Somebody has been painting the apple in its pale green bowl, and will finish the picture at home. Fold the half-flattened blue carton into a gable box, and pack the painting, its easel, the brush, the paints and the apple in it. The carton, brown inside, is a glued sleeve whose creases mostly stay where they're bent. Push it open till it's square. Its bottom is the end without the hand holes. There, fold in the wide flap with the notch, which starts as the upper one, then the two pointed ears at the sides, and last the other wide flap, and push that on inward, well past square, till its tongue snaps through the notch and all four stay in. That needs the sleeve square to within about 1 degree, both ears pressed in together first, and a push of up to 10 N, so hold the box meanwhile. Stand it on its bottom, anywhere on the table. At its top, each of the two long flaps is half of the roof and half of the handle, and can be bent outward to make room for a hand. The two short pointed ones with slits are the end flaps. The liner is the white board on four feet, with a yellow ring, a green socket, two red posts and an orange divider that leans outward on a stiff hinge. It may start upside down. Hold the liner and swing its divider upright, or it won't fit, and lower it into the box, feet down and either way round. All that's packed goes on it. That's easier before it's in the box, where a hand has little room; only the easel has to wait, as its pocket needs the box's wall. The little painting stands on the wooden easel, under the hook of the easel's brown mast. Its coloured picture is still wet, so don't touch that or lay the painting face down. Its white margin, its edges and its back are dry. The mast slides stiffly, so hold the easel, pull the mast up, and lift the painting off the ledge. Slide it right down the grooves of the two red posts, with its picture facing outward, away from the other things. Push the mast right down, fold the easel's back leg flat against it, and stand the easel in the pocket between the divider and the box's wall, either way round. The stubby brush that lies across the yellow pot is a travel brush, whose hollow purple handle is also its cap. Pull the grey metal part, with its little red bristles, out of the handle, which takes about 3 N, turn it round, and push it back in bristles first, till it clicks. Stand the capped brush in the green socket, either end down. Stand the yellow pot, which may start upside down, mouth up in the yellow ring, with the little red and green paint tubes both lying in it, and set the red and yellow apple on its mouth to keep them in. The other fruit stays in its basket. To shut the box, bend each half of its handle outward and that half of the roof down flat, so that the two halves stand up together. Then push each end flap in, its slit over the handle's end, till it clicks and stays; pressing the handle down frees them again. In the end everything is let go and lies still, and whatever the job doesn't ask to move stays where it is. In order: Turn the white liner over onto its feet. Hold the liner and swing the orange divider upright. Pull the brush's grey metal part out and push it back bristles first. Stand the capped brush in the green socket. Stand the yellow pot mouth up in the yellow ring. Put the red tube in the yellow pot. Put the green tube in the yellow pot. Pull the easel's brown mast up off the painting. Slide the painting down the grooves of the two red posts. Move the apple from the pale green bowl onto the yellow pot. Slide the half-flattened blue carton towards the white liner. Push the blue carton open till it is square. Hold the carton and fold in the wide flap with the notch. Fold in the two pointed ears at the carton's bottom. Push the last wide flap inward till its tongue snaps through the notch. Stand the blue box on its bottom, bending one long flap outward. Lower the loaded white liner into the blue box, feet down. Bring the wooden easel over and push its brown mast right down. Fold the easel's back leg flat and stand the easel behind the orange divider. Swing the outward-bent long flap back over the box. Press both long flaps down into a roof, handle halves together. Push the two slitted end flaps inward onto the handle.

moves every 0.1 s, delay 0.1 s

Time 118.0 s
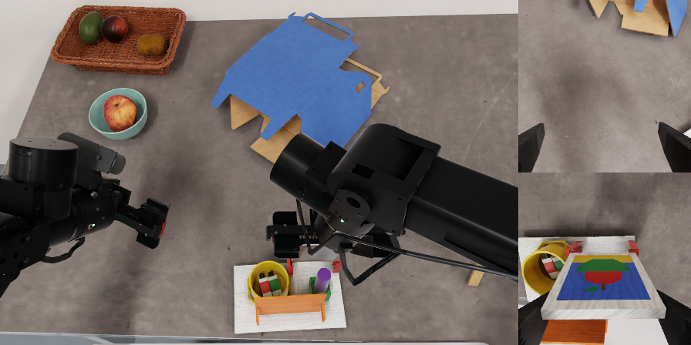C559 R517639304491599506600509501076 L450631323529577557590499456087

R502504499499497500490
R502503498500496500490
R501502498500496500490
R500505499
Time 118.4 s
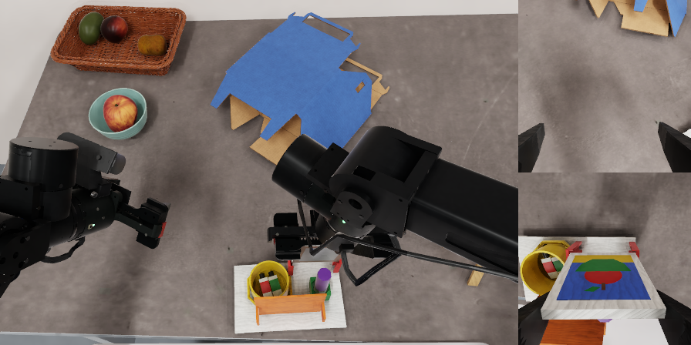C559 R517640304490599506599509504076 L450631323529577557590499456087

R499507500499500499490
R499506500
R500504500
R500502500
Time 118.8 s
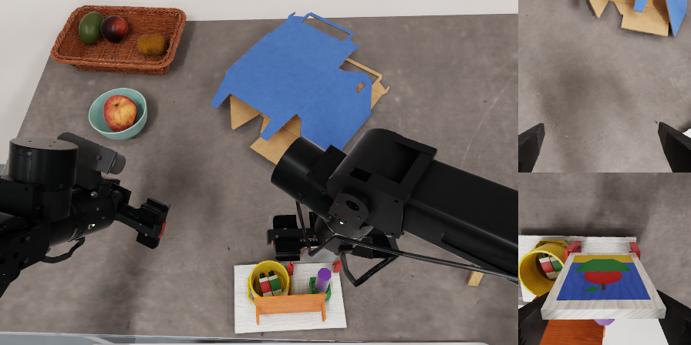C559 R517641304491599505600509504076 L450631323529577557590499456087

R500502499
R500502500
R500502500
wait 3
R500503500498500498490
R499506501497500497490
R499507501496500496490
R499506501496500496490
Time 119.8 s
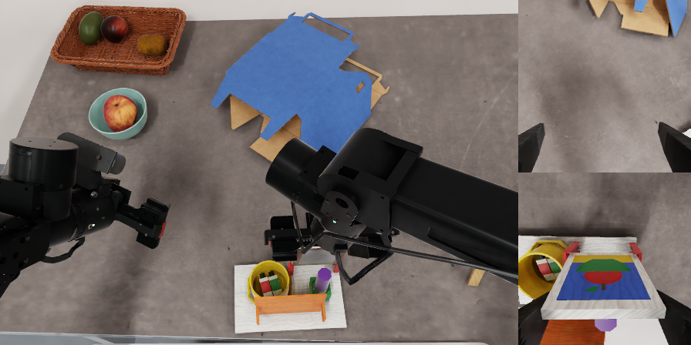C559 R516643305494600502600505504076 L450631323529577557590499456087

R499510501496500496490
R499513500497500497490
R499512500497500498490
R499510501
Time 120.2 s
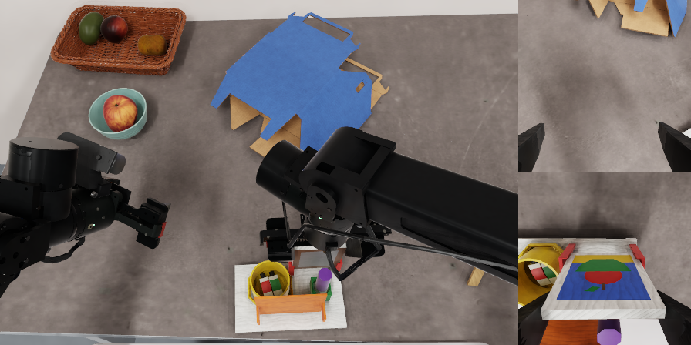C559 R516647305499600499600501504076 L450631323529577557590499456087

R499508500498500499490
R499507500
R499508500
R498508500
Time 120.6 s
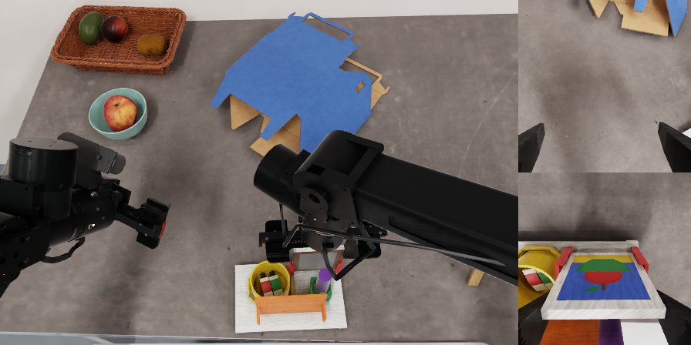C559 R516650305500600497600500503076 L450631323529577557590499456087

R498507501
R499504500500500501514
R499502500500500500512
R499501500500500500508
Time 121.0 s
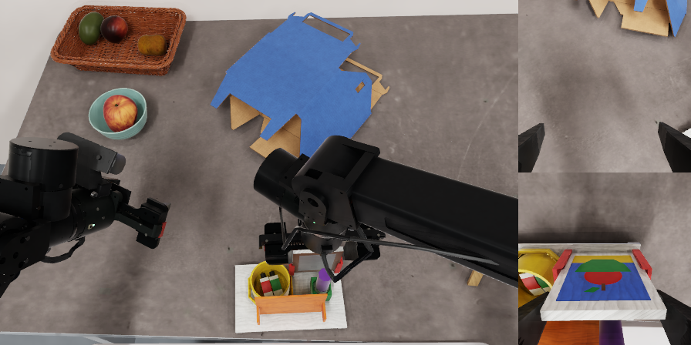C559 R515652306500600497600500503086 L450631323529577557590499456087

hold
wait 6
R500491500 L495503510498496499500
R501482500 L490507520495492499500
R504473500500499501500 L481513537491484497500
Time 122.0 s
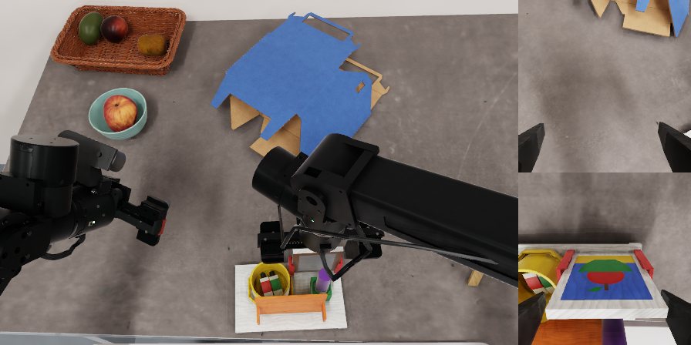C559 R515649306499600498600501503086 L448632327526579555591498460087

R507467499501499501500 L476516549489479496500
R520473504505495506500 L471518558488475495500
R533483509510492511500 L470519560488474495500
R543488515516489512500 L468520560488472495500
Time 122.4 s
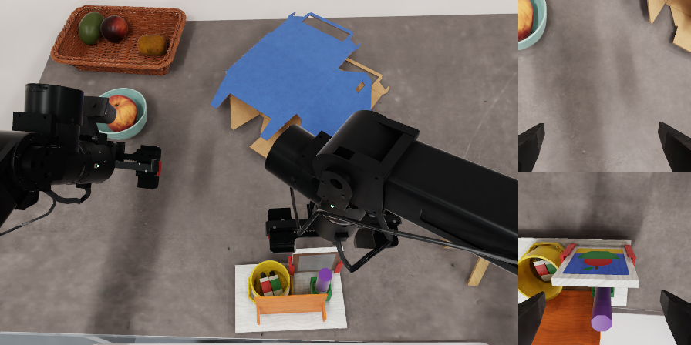C559 R522640307493600503600507506086 L439639347516586548599488489087

R542487518521487513500 L467522559487471496500
R547485520527485510500 L467523557486471496500
R551484522532484507500 L467524556486471496500
R546484522532485502500 L470523548487473497500
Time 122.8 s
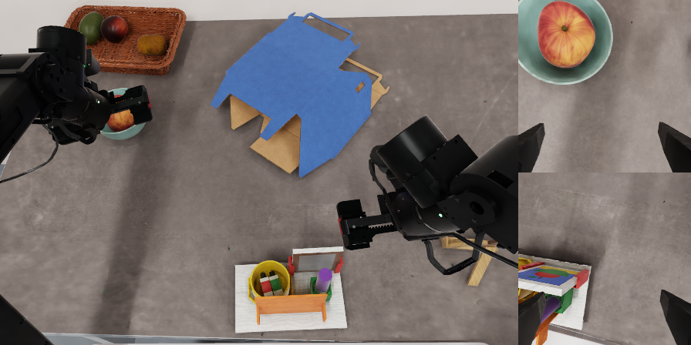C559 R542635313478592532596515523086 L427646372506592539595483526087

R539484520530487498500 L474522539487476498500
R528487516524490496500 L480518527489482499500
R520489512519492496500 L485516518491486499500
R508493508511494498500 L491511506494492500500
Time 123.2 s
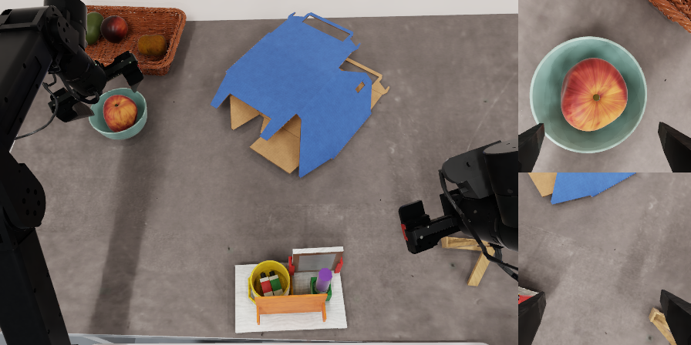C559 R556631319477580556594502535086 L419651387500595530585484550087

R501495504505496500500 L495508498496496501500
R497496502503497501500 L496505496497498502500
R497497502502498501500 L497505497497499502500
R497497502 L498505497
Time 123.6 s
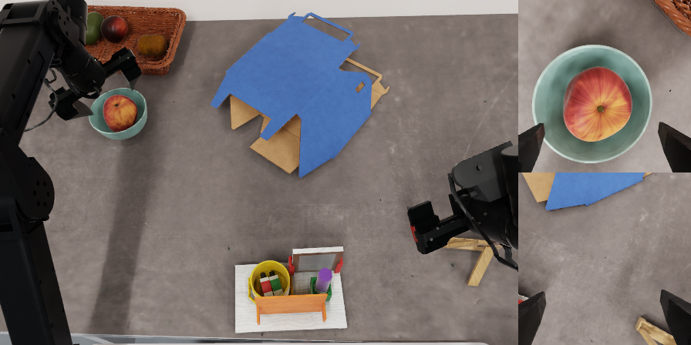C559 R557630319477579557593500537086 L418651388499596529583485553087

R497497502 L498507497497500501500
R498497501 L499505498
R499498501 L499503499
hold
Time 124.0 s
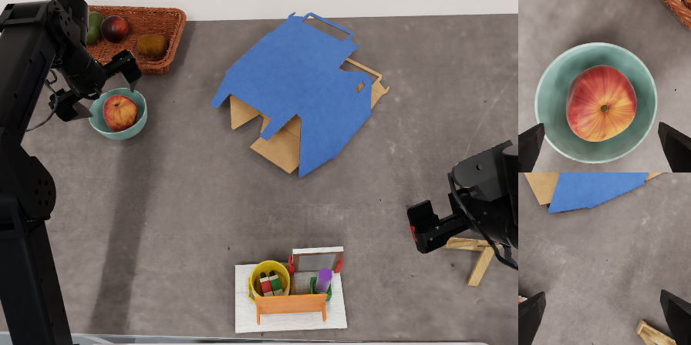C559 R556630320476578558592500539086 L418653387499596526583487554087

hold
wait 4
L500511503
L500520506
L501524508
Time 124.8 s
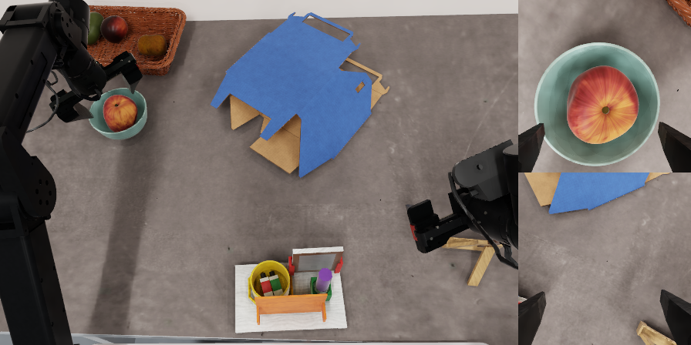C559 R556630320476578558592500539086 L418656387498597525583487554087

L501514506
L501510506
L501510506
L501512505
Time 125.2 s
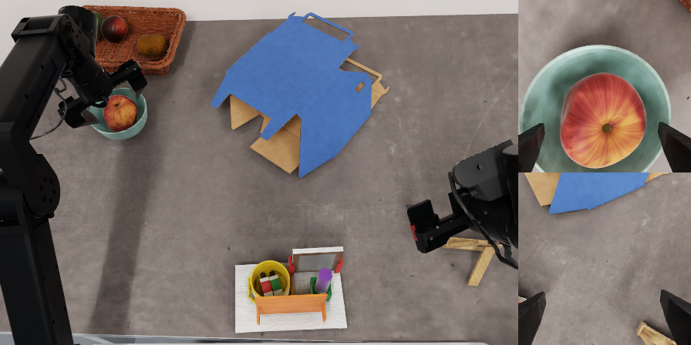C559 R556630320476578558592500539086 L418662389498597526583487554087

L501510504
L500507504
L501507504
L501508503
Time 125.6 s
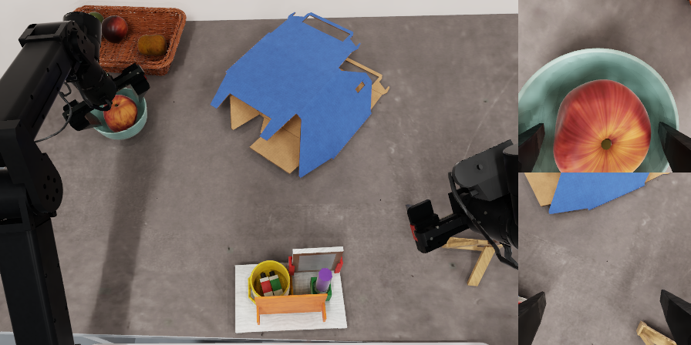C559 R556630320476578558592500539086 L418665390498597526583487554087

L501509503
L501506503
L501503502500500500467
L501503500500500500467
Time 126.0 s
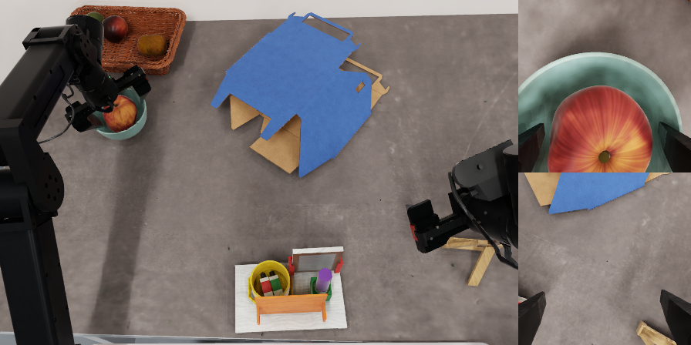C559 R556630320476578558592500539086 L418667391498597526583487554075

L501501500500500499480
L501500500501500499484
L501500500500500499484
L500500500500500500484
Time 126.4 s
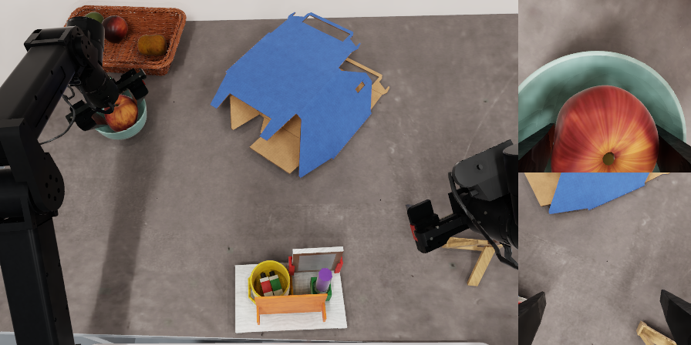C559 R556630320476578558592500539086 L418667391498597526583487554071

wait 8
L500485498
L500471495
L500460494
L500456494
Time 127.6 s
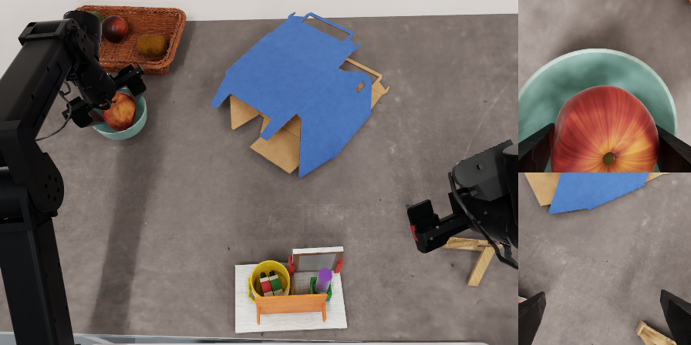C559 R556630320476578558592500539086 L418660390498597525583487554071

L500472495
L500489496
L500498498
L500498500
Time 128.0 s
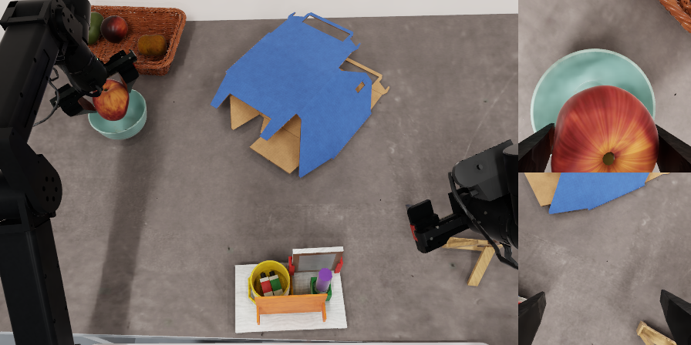C559 R556630320476578558592500539086 L418653389498597526583487554071

L500498500
L500497500
L500498500
L500498500
L500498500
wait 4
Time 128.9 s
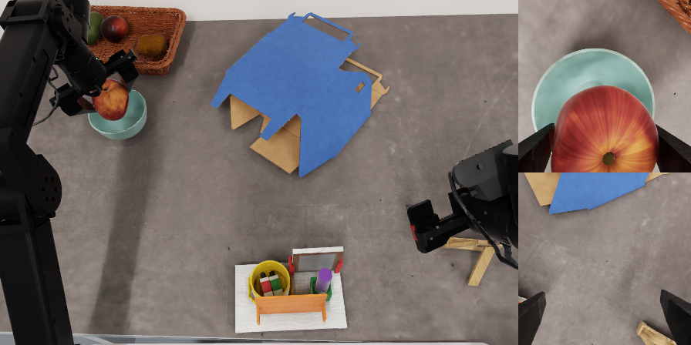C559 R556630320476578558592500539086 L418653388498597526583487554071

hold
L509493491500502500490
L518485481500503500490
L531477469500506500490
L538474461501507500490
L541477456500508500490
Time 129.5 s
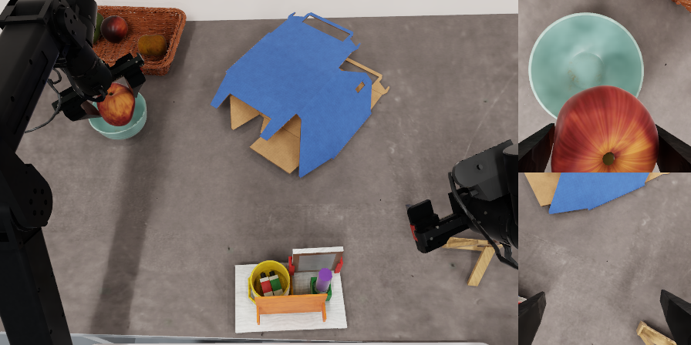C559 R556630320476578558592500539086 L428646377500597525587488548071

L541480456500508500490
L540485455500507501490
L540486454500507501490
L541488454500507501490
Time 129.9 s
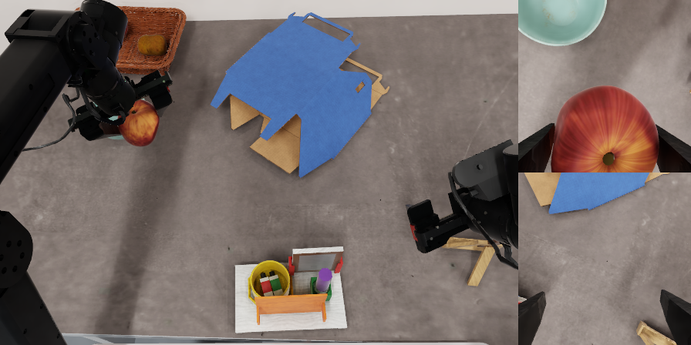C559 R556630320476578558592500539086 L444638359503597525592487538071

L540490453500507501490
L540494452500507501490
L540495452500507501490
L541498452500507501490
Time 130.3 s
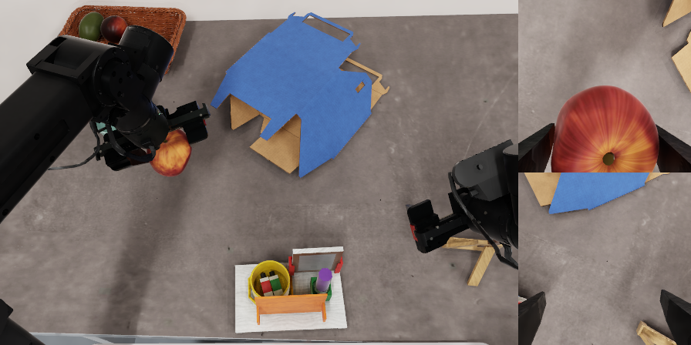C559 R556630320476578558592500539086 L461635340506597525595487527071

L540501452500506501490
L540504451500506501490
L540505452501506501490
L540508454501506500490
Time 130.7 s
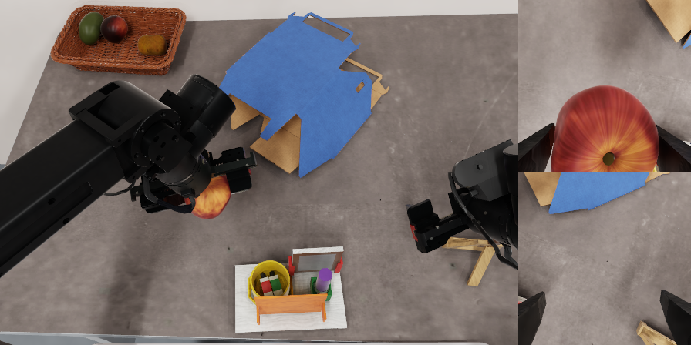C559 R556630320476578558592500539086 L478636321509597523598488516071

L540510455502506500490
L534512461502505500490
L530513467502504500490
L521512477
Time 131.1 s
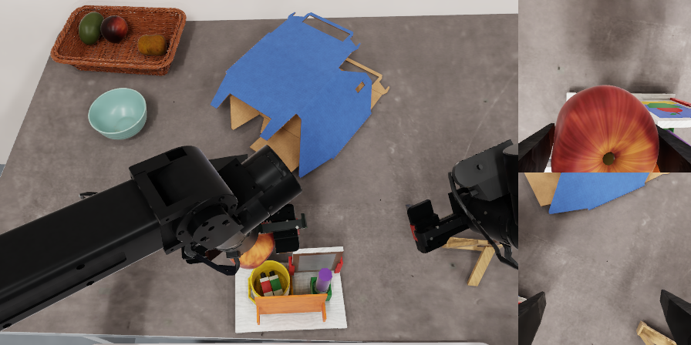C559 R556630320476578558592500539086 L492641304512597523599487506071

L516510483502501501490
L507505493
L502502500
L498500503
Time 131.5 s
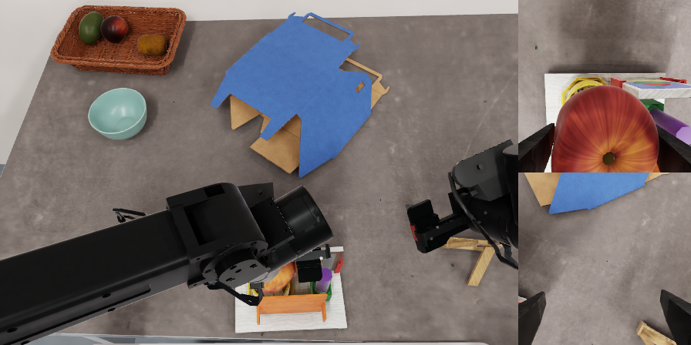C559 R556630320476578558592500539086 L496643300512597523599487504071

L498500502
L498500502
L498500502
L499500502
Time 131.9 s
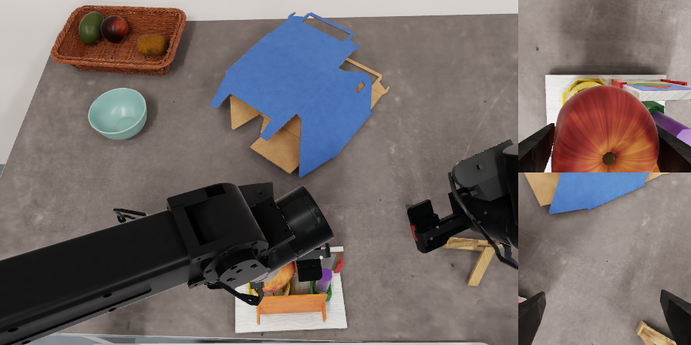C559 R556630320476578558592500539086 L496643300512596524599487505071

hold
hold
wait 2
L500510499
L501519498
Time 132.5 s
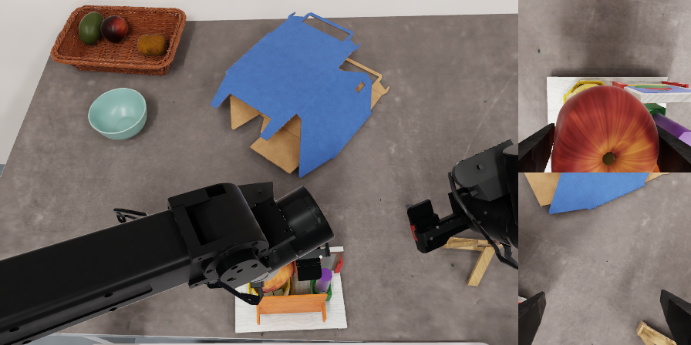C559 R556630320476578558592500539086 L496644300511596524599488505071

L502518498
L504514500
L503512501
L502512501
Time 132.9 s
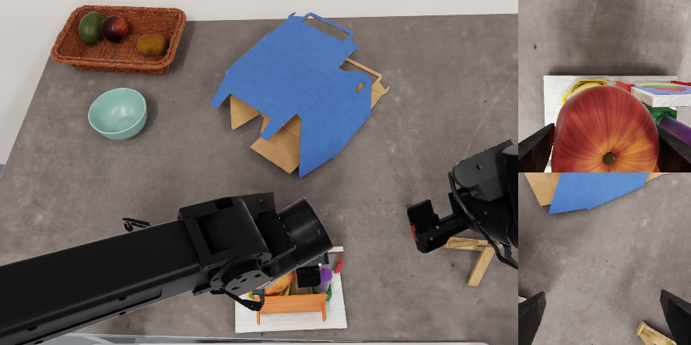C559 R556630320476578558592500539086 L496651300510596524599488505071

L502510501
L501509501
L501507501
L501506501
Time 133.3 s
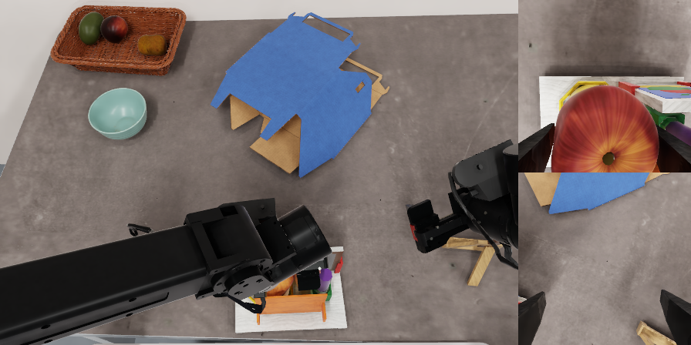C559 R556630320476578558592500539086 L496654300511596524599488505071

L501507501
L500508500
L500506500500500500514
L500504499500500500512
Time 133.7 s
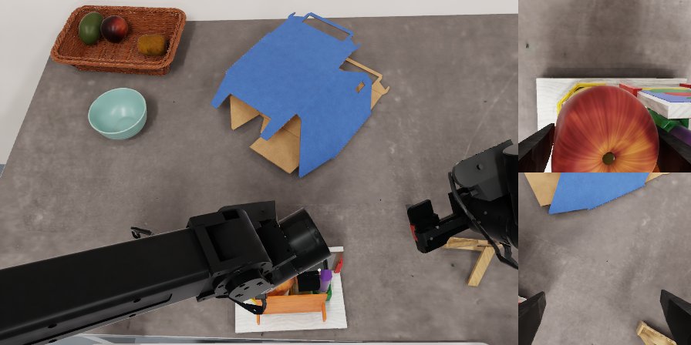C559 R556630320476578558592500539086 L497656300511596525599487505073

L500502499499500500509
hold
hold
hold
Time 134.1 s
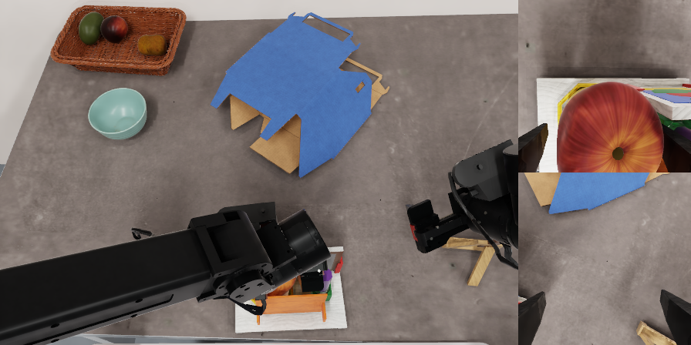C559 R556630320476578558592500539086 L496656300510596525599488505082

hold
hold
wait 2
L500490500
L500480500
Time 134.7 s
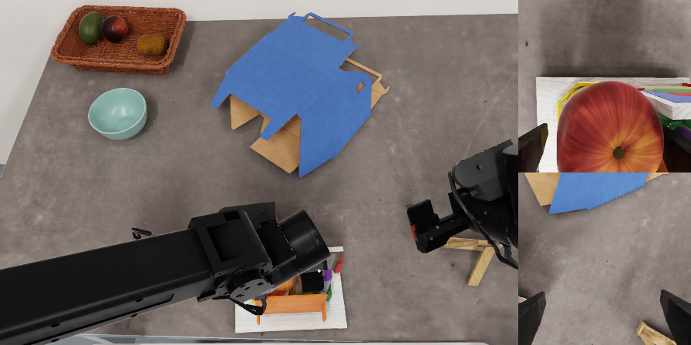C559 R556630320476578558592500539086 L497656300511596524599488505082

L498470503500501500500
L496465506500502500500
L487472528500508500500
L478482549500512501500
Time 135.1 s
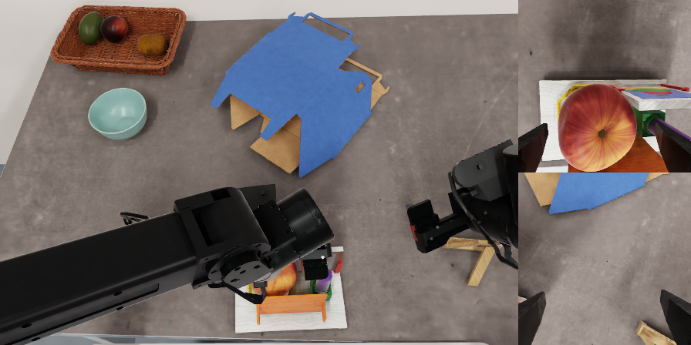C559 R556630320476578558592500539086 L496644304514596524599485502082

L474491562502516501500
L478496562503519500500
L480499562504520498489
L481500564506520498489
